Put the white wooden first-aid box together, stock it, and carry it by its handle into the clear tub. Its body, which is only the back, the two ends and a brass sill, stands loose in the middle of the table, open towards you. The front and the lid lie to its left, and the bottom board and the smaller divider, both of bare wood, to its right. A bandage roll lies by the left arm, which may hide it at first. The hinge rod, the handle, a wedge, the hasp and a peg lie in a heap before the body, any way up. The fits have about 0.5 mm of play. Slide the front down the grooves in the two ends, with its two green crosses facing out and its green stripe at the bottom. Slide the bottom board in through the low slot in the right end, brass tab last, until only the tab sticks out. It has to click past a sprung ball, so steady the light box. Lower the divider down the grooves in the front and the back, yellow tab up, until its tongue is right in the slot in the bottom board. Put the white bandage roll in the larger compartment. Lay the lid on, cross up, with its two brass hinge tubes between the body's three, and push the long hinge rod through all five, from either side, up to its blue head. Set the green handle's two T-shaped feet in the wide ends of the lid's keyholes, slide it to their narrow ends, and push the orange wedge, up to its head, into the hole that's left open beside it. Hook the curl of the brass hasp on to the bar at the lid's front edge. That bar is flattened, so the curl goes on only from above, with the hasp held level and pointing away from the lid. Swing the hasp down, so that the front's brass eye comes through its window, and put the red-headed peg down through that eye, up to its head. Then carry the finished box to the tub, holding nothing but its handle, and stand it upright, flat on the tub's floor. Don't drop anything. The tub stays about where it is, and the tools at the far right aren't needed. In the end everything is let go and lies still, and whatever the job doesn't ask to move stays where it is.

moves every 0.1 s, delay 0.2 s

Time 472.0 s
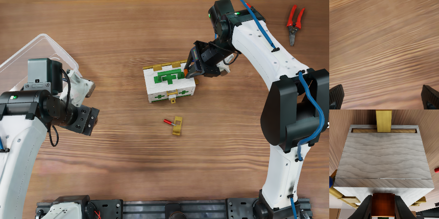C572 R520676335445583490519501402021 L451663296506597525595502468071

L533516492507491497488
L535516491508490497488
L520512493505490498488
R501500500500500499520 L519513493505490498492
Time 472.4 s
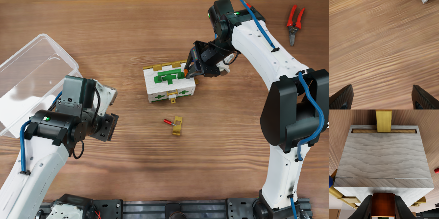C572 R521676335446583490519501402021 L466667295510593535595502468053

R501500501500500499520 L524514496507491499500
R499498500500500500512 L532516493508492498500
R497497500 L517513494505491499500
R498496501 L515513495506489500500
